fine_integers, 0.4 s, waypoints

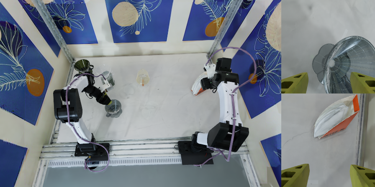R 304 -387 235, 49 -14 -86, 11 -97 22, 47. L 292 216 93, -9 -60 -80, -78 -45 43, 49. Camera -187 -2 971, 51 1 -86, -2 -100 -3
30444,-38699,23527,28519,2417,7393,4744,29240,21586,9340,22394,-11346,2610,4922

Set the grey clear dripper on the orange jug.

30534,-37861,23582,28380,2399,7988,4820,29068,19278,7086,22250,-10958,2736,4824
